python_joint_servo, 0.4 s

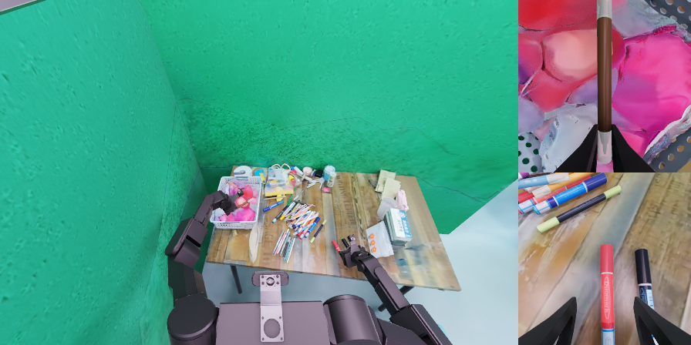R joints 10 53 7 -104 -50 3 39, 378 -371 75, 67 21 -71, 31 -95 0, 51. L joints 60 -22 -51 45 42 -41 -60, 623 179 97, 28 -24 -93, -83 -55 -10, 12. Camera -128 11 1171, 69 1 -73, -1 -100 -3
right.servo_j([0.181, 0.933, 0.114, -1.815, -0.871, 0.047, 0.672])
right.gripper.move(0.051)
left.servo_j([1.045, -0.379, -0.888, 0.791, 0.728, -0.709, -1.056])
left.gripper.move(0.012)

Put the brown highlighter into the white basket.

right.gripper.move(0.052)
left.servo_j([1.038, -0.382, -0.891, 0.785, 0.724, -0.708, -1.057])
left.gripper.move(0.000)
